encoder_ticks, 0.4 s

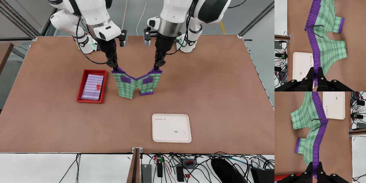R joints 38 5 4 -94 -8 118 -46, 520 -97 450, 33 13 -94, 94 -1 33, 12. L joints -11 4 -32 -96 10 117 45, 518 114 455, 30 -13 -94, -95 -2 -30, 11. Camera 825 23 939, -33 -1 -94, 0 100 -2
2476,2106,2093,983,1956,3387,1528,12,1921,2088,1686,958,2156,3378,2560,11

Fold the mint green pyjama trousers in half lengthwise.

2474,2122,2096,1146,1983,3236,1485,0,1903,2114,1678,1114,2170,3237,2562,0
